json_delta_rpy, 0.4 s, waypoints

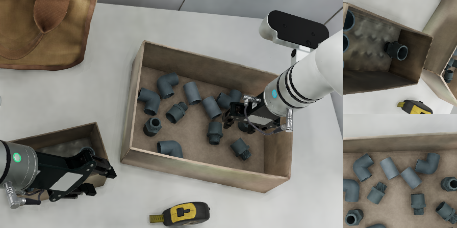R 391 -196 141, 9 -2 -100, -24 -97 0, 40. L 302 66 156, 1 -77 -64, 39 -59 71, 38. Camera 127 190 855, 35 -32 -88, -13 -95 29

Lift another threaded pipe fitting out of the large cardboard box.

{"right": {"position": {"x": -0.2, "y": 0.5, "z": -0.3}, "rotation": {"roll": 0.1, "pitch": -0.1, "yaw": 0.0}}, "left": {"position": {"x": -31.2, "y": 1.0, "z": 8.5}, "rotation": {"roll": -16.0, "pitch": -21.0, "yaw": -10.3}}}
